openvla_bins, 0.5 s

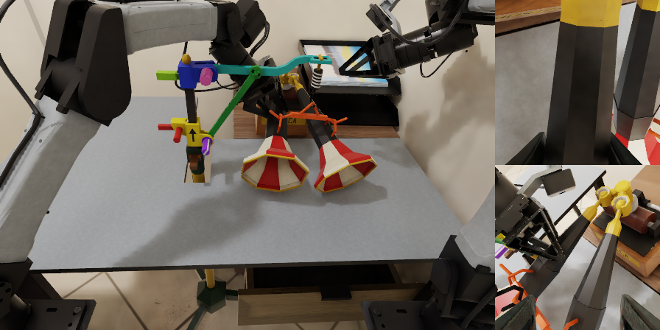R 207 -190 596, -79 16 59, 57 -16 81, 56. L 63 -122 667, 60 58 55, 79 -34 -51, 39. Camera 465, 3 -75 -66

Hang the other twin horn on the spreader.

128 128 128 128 128 128 147 127 128 128 128 127 127 91
